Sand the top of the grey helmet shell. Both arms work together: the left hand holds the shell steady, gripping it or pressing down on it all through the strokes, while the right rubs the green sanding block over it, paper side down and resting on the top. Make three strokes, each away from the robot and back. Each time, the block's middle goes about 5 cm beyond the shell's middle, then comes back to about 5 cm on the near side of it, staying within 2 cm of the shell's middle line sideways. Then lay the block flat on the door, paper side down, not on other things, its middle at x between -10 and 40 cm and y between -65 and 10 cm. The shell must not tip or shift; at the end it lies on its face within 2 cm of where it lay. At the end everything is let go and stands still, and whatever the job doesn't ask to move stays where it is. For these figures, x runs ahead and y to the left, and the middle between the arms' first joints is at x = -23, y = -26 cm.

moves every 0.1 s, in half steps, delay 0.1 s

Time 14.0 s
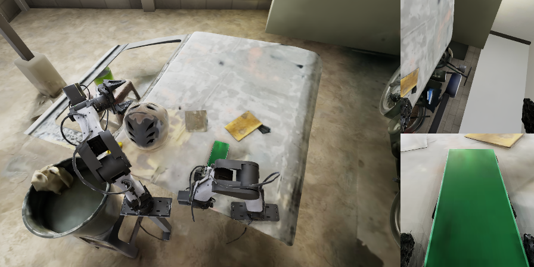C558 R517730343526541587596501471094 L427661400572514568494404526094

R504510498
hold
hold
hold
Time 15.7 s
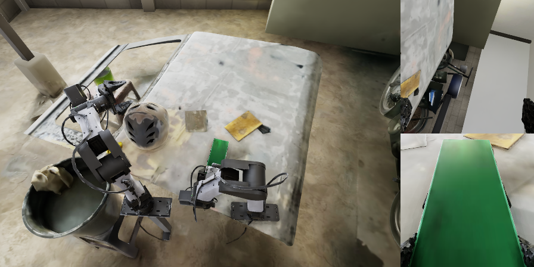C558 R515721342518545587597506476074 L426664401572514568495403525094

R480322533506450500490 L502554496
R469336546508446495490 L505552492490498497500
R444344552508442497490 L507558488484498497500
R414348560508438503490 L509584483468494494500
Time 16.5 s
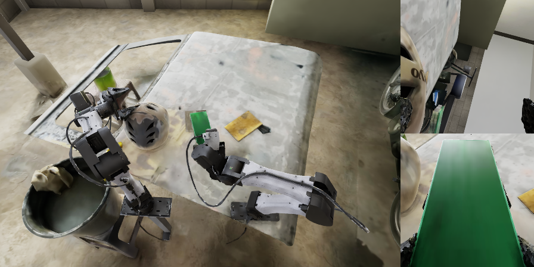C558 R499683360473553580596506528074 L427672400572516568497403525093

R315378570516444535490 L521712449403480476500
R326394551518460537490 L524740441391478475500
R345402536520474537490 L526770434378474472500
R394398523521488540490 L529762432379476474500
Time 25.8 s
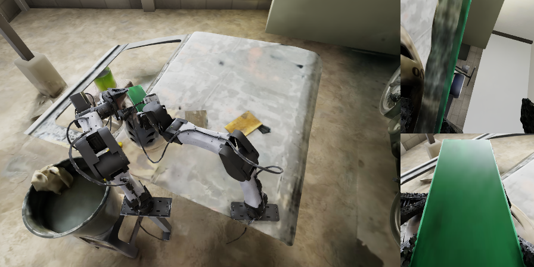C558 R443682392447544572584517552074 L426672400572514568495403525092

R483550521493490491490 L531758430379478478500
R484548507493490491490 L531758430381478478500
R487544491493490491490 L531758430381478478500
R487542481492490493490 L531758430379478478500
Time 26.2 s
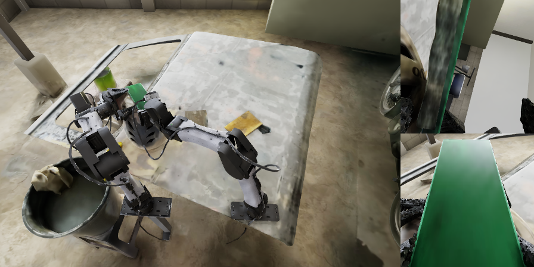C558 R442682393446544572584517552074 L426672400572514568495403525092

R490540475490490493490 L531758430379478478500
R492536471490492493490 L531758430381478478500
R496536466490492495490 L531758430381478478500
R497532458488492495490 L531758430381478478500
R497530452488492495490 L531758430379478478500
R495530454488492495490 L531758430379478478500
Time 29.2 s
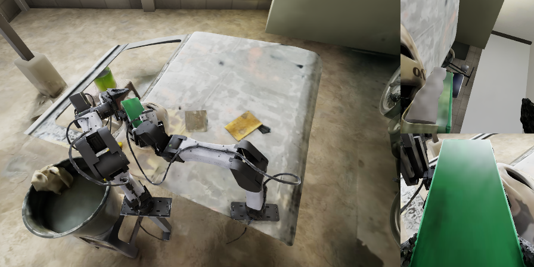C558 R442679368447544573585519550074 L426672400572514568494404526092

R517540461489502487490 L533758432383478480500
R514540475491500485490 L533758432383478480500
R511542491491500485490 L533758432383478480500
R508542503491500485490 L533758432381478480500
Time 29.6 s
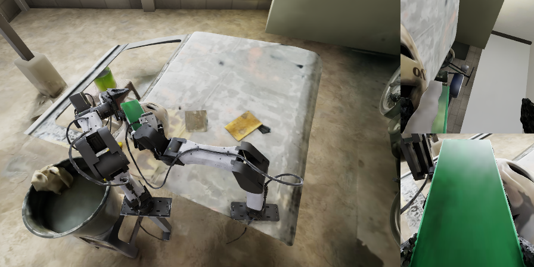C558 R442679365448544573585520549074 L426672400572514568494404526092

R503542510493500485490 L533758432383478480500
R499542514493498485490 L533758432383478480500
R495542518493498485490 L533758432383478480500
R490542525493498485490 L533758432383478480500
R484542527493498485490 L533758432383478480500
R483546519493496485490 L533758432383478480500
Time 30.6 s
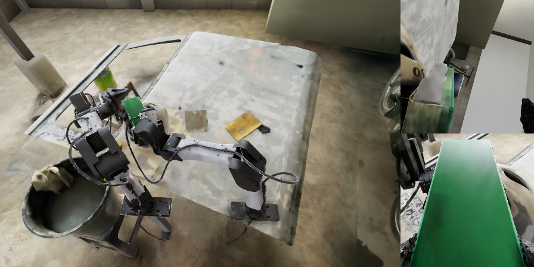C558 R442679371449545574586519548074 L426672400572514568494404526092

R486544527495492488490 L533758432383478480500
R484544527495492490490 L533758432383478480500
R484544527495492490490 L533758432383478480500
R484544527495492490490 L533758432383478480500
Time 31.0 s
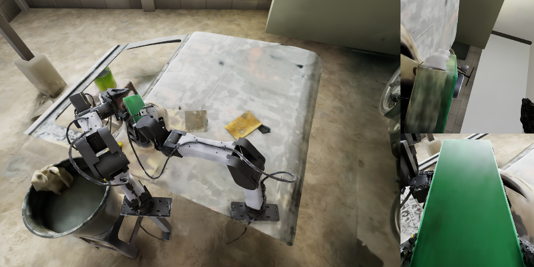C558 R443680375449545573586518548074 L426672400572514568494404526092

R482544529495490492490 L533758432381478480500
R482544529495490492490 L533758432381478480500
R482544529495490492490 L533758432381478480500
R480544529495490492490 L533758432381478480500
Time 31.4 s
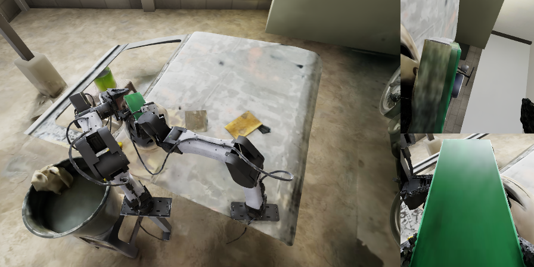C558 R443680379449546573585517549074 L426672400572514568494404526092

R480544525495492492490 L533758432381478480500
R482544525495492492490 L533758432381478480500
R482544525495490492490 L533758432381478480500
R482546527495490492490 L533758432381478480500
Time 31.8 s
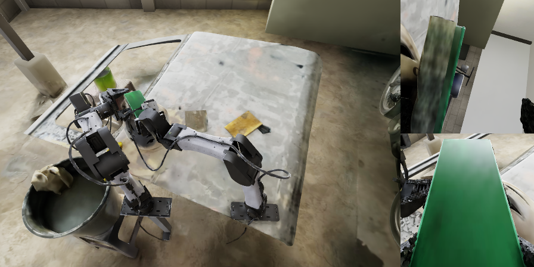C558 R442681382448546572585517550074 L426672400572514568494404526092

R484548531495490492490 L533758432381478480500
R484548529495490492490 L533758432381478480500
R484548529494490494490 L533758432381478480500
R482548529492490493490 L533758432381478480500
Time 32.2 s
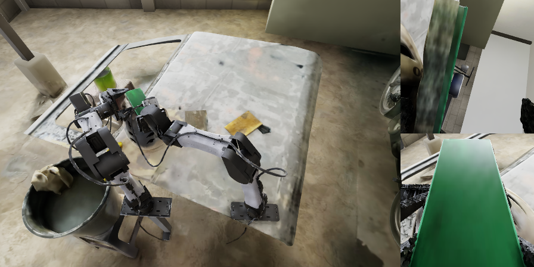C558 R443681387448546572585517551074 L426672400572514568494404526092

R482548529492490493490 L533758432381478480500
R480550529493490491490 L533758432381478480500
R482550527493490491490 L533758432381478480500
R482550527495490492490 L533758432381478480500
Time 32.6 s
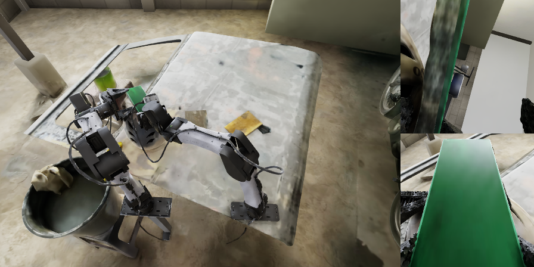C558 R442682390447546571584517551074 L426672400572514568494404526092

R484552527493490491490 L533758432381478480500
R485552521493490491490 L533758432381478480500
R485548507493490491490 L533758432381478480500
R489544491493490491490 L533758432381478480500
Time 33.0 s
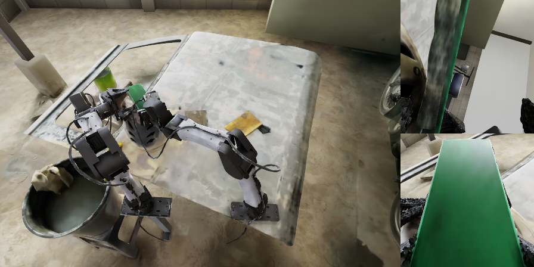C558 R442682393446546571584517552074 L426672400572514568494404526092

R489542481492492493490 L533758432381478480500
R490540475490492493490 L533758432381478480500
R494538472490492493490 L533758432381478480500
R496536466490492495490 L533758432381478480500
R497534458490492495490 L533758432381478480500
R497532452488492495490 L533758432381478480500
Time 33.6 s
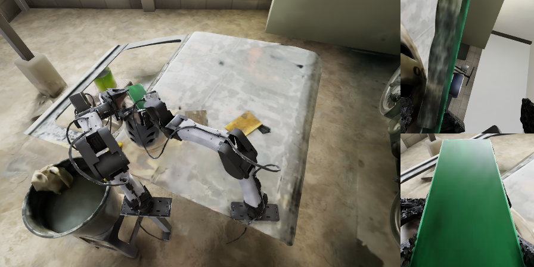C558 R443682393446545571583517552074 L426672400572514568494404526092

R495530454488492495490 L533758432381478480500
R497532454488494493490 L533758432381478480500
R499532452488494493490 L533758432381478480500
R499532450488496493490 L533758432381478480500
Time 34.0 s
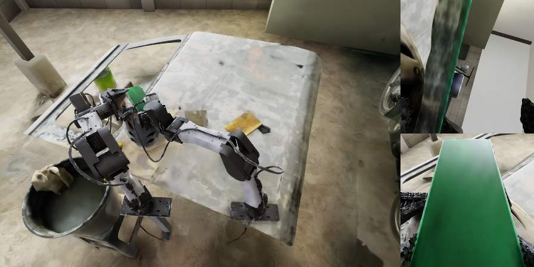C558 R442682389445545571583518553074 L426672400572514568494404526092

R501534450486496493490 L533758432381478480500
R503534450487498491490 L533758432381478480500
R505536452487498491490 L533758432383478480500
R507538452489498489490 L533758432383478480500
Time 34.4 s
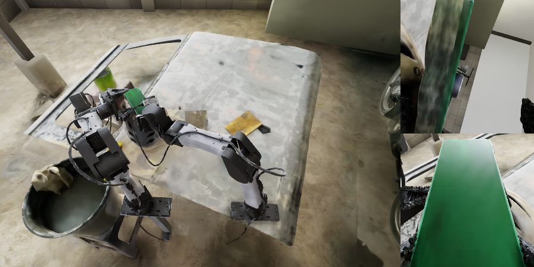C558 R442681385445545570583518553074 L426672400572514568494404526092

R509538453489498489490 L533758432383478480500
R509538453489500489490 L533758432383478480500
R509540453487500489490 L533758432383478480500
R511540455487500489490 L532758434383478480500
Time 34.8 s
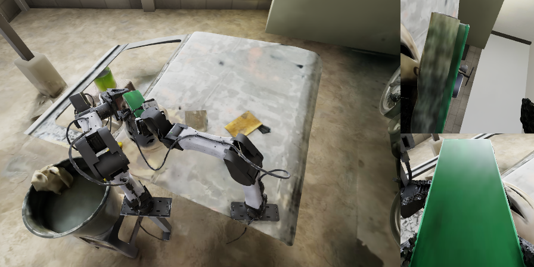C558 R442680381446545571583518552074 L426672400572514568494404526092

R513542455487500487490 L532758434383478480500
R513542461487500487490 L532758434383478480500
R513542459487500487490 L532758434383478480500
R513542459489500487490 L532758434383478482500
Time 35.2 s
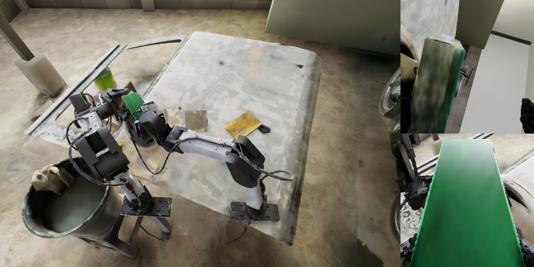C558 R442680377446545571584519551074 L426672400572514568493404526092

R513542455489500487490 L532758434383478482500
R513542455489500487490 L532758434383478482500
R513542455489500487490 L532758434383478482500
R515542457489500487490 L534758434383478482500
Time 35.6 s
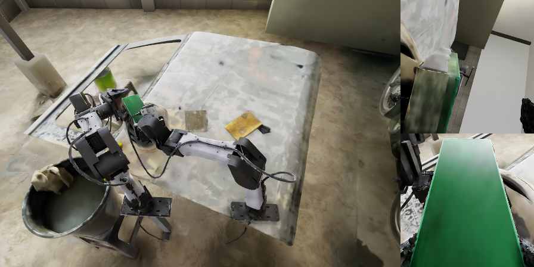C558 R442680373447545572584519551074 L426672400572514568493404526092

R515540457489500487490 L532758434383478482500
R515540457489502487490 L532758434383478482500
R515540457489502487490 L532758434383478482500
R515540457489502487490 L532758434383478482500
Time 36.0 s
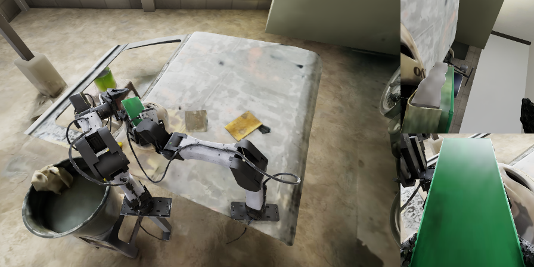C558 R442679369447545572585519550074 L426672400572514568493404526092

R517540457489502487490 L532758434383478482500
R517540459489502485490 L534758434383478482500
R514540475489502485490 L532758434383478482500
R511542491491500485490 L532758434383478482500
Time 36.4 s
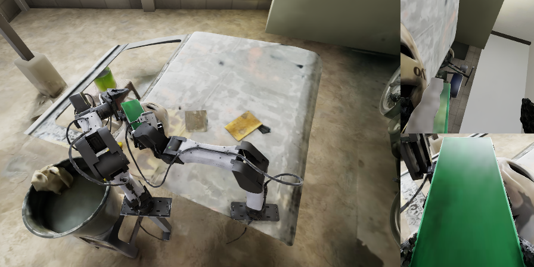C558 R442679365448546572585519549074 L426672400572514568493404526092

R508542503491500485490 L532758434383478482500
R503542510491500485490 L532758434383478482500
R499542512493498485490 L534758434383478482500
R495542518493498485490 L534758434383478482500
R490542525493498485490 L532758434383478482500
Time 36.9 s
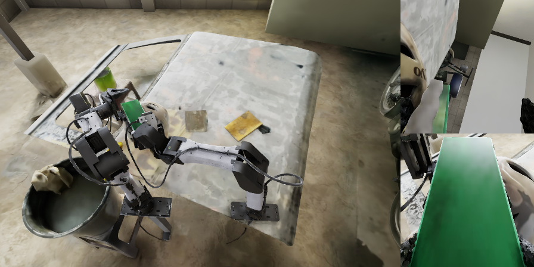C558 R443679366449546572585519548074 L426672400572514568493404526092

R484542527493498487490 L532758434383478482500
R483544519493496487490 L532758434383478482500
R487546517493494485490 L532758434383478482500
R489546519493492485490 L534758434383478482500
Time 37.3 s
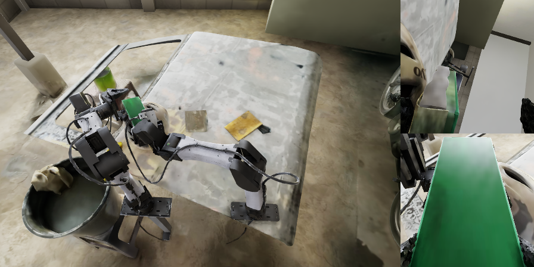C558 R442679369450546573586519547074 L426672400572514568493404526092

R488544525495492488490 L532758434383478482500
R490544527495492488490 L532758434383478482500
R486544527495492488490 L534758434383478482500
R484542527495492490490 L532758434383478482500
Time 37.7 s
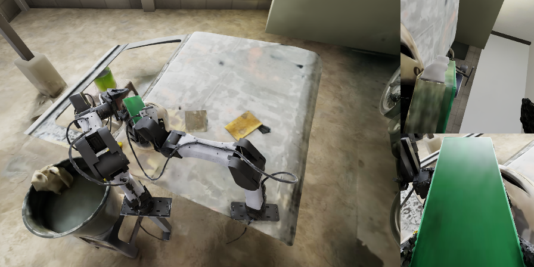C558 R443680373450547573586518548074 L426672400572514568493404526092

R482544527495492490490 L532758434383478482500
R484544527495492492490 L532758434383478482500
R484544529495490492490 L532758434383478482500
R484544529495490492490 L532758434383478482500
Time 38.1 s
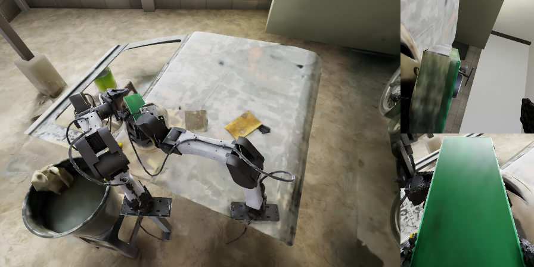C558 R443680376449547572586518549074 L426672400572514568493404526092

R482544531495490492490 L534758434383478482500
R480542531495490492490 L532758434383478482500
R480542525494492494490 L532758434383478482500
R482544523494492494490 L532758434383478482500
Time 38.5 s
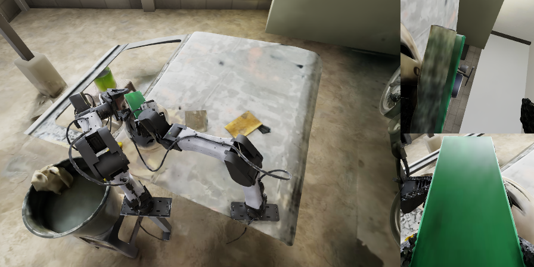C558 R443681381449548571585517550074 L426672400572514568493404526092

R482544523494490494490 L532758434383478482500
R482544529495490492490 L532758434383478482500
R482546533495490492490 L534758434383478482500
R484548531495492492490 L532758434383478482500
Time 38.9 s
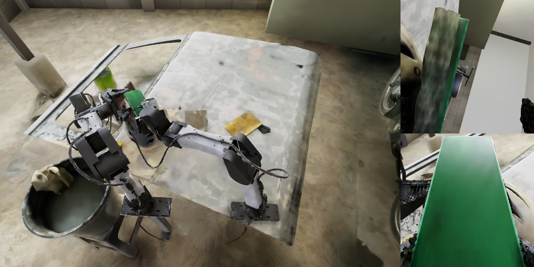C558 R443681384448548571585517551074 L426672400572514568493404526092

R484548527495490492490 L532758434383478482500
R482548527494490494490 L532758434383478482500
R482548529494490494490 L534758434383478482500
R482548531494490494490 L532758434383478482500
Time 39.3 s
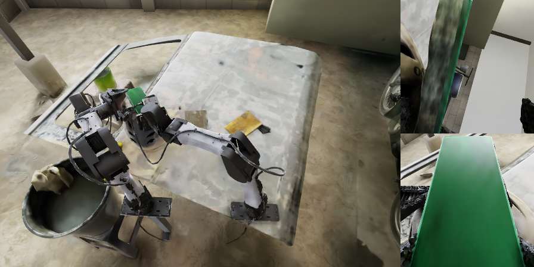C558 R443682388448548571584517551074 L426672400572514568493404526092

R482550531495490492490 L532758434383478482500
R482550529493490491490 L533758432383478480500
R484552529493490491490 L533758432383478480500
R485550521493490491490 L532758434383478480500
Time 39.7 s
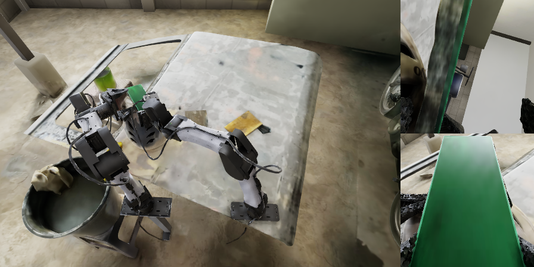C558 R442682392447547570584517552074 L426672400572514568494404526092

R488548505493490491490 L533758432383478480500
R487544491492492493490 L533758432383478480500
R487542481492492493490 L535758432383478480500
R490538475492492495490 L535758432383478480500
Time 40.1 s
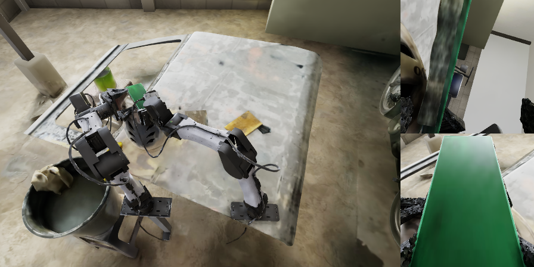C558 R443682393447547570584517552074 L426672400572514568494404526092

R494536472490492495490 L533758432383478480500
R494534464490492497490 L533758432383478480500
R495532458490492495490 L535758432383478480500
R495530450490492495490 L533758432383478480500
R495530454488492495490 L532758434383478482500
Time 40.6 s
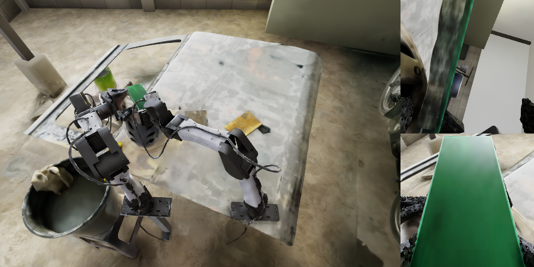C558 R443682392446546570583517553074 L426672400572514568493404526092

R497530454488494495490 L534758434383478482500
R497532454488494495490 L534758434383478482500
R501532452488496493490 L534758434383478482500
R501532450488496493490 L534758434383478482500
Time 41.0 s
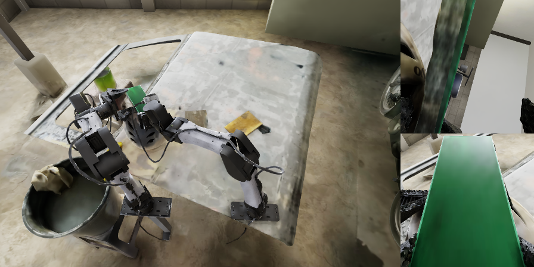C558 R442682388445546570583518553074 L426672400572514568493404526092

R501532450488498493490 L532758434383478482500
R505534450489498491490 L534758434383480482500
R505534452489498491490 L534758434383480482500
R507536454489498491490 L534758434383480482500
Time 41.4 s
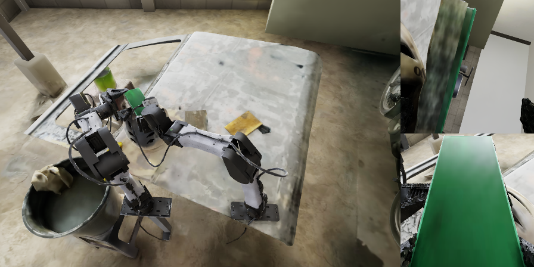C558 R442681383445546570583518553074 L426672400572514568493404526092

R509536455489500489490 L534758434383480482500
R511538455489500489490 L534758434383480482500
R511538455487500489490 L534758434383480482500
R513538455487500489490 L534758434383480482500
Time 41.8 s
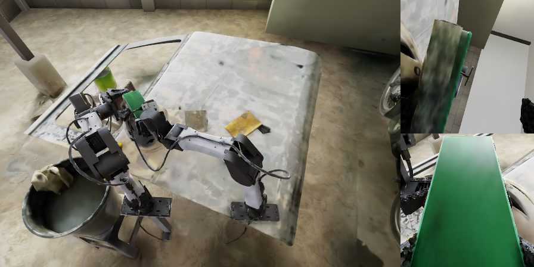C558 R442681379446546570583518552074 L426672400572514568493404527092

R513540461487500489490 L534758434383480482500
R513540461489500487490 L534758434383480482500
R513540459489500487490 L534758434383480482500
R513540457489502487490 L534758434383480482500
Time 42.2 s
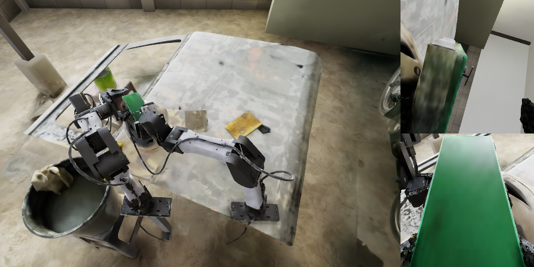C558 R442680376446546571584519552074 L426672400572514568493404527092

R513538455489502487490 L534758434383480482500
R513538455489502487490 L534758434383480482500
R515538457489502487490 L534758434383480482500
R517538457489500487490 L534758434383480482500
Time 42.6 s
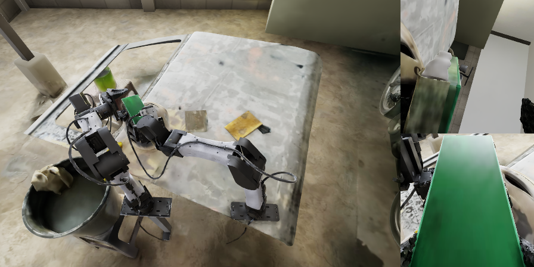C558 R442680372447546571584519551074 L426672400572513568493404527092

R517538459489502487490 L534758434383480482500
R517538459489502487490 L534758434383480482500
R517538459491502487490 L534758434383480482500
R519538459491502487490 L534758434383480482500
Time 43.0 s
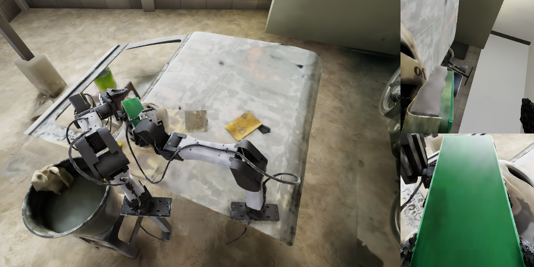C558 R442680368448547571585519550074 L426672400572513568493404527092

R519538459491502487490 L534758434383480482500
R514532473493502489490 L534758434383480482500
R511526485495504492490 L534758434383480482500
R506520494497504492490 L534758434383480482500
